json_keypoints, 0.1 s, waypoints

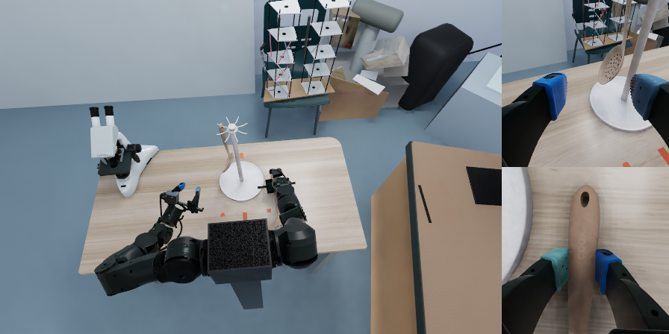R 395 -170 12, 48 1 -88, 2 -100 0, 23. L 296 170 270, 89 -43 -17, -43 -90 4, 54. Camera -174 -26 1219, 49 -3 -87, -11 -99 -2
{"right": {"points": [337.6, -171.2, 117.1, 394.3, -148.3, 11.7, 395.2, -191.3, 11.6]}, "left": {"points": [189.8, 221.4, 289.3, 280.3, 136.2, 270.9, 312.3, 203.1, 268.1]}}

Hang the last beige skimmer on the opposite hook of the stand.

{"right": {"points": [337.6, -170.9, 117.1, 394.5, -159.4, 11.6, 395.0, -179.4, 11.6]}, "left": {"points": [188.6, 221.1, 287.2, 278.9, 135.6, 269.0, 311.1, 202.9, 265.9]}}
